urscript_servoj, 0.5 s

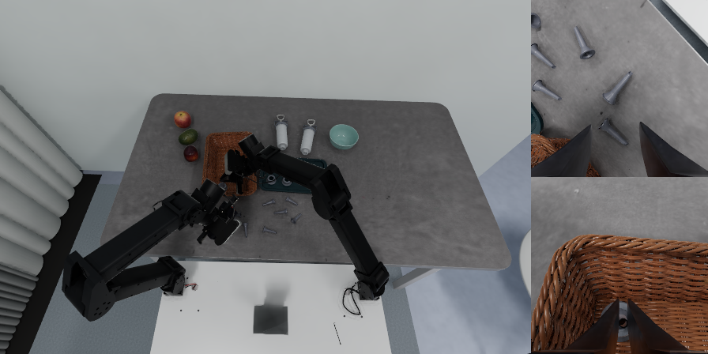R joints 44 139 113 -25 -36 -41, 361 181 73, -5 78 -63, 99 11 5, 5. L joints -37 59 43 -49 12 98, 169 134 116, 19 -40 -90, -65 63 -42, 33. Camera -185 22 953, 54 0 -84, 2 -100 1
servoj([0.7679, 2.4206, 1.9795, -0.4412, -0.6275, -0.7158]) # right
rq_move(241) # right
servoj([-0.6494, 1.0353, 0.7532, -0.8551, 0.2088, 1.7043]) # left
rq_move(159) # left

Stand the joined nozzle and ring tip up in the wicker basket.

servoj([0.7678, 2.4384, 1.9480, -0.3923, -0.6267, -0.7173]) # right
rq_move(255) # right
rq_move(156) # left
